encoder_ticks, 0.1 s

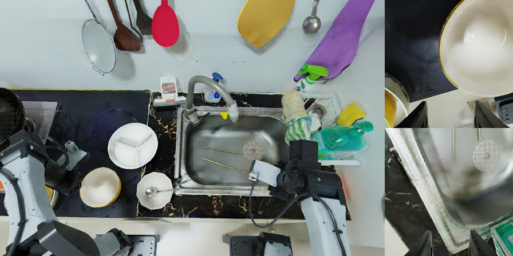R joints -7 62 56 -70 0 -79, 203 -256 327, 23 -3 -97, 92 -31 23, 31. L joints 39 86 71 -77 -3 59, 185 390 310, -6 2 -100, -34 -94 1, 41. Camera 63 14 1003, 43 -1 -90, 1 -100 1
1964,2759,2687,1250,2050,1150,31,2492,3027,2852,1174,2018,2719,41

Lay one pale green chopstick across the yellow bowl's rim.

1964,2759,2687,1250,2050,1150,32,2316,3005,2819,1169,2068,2738,42
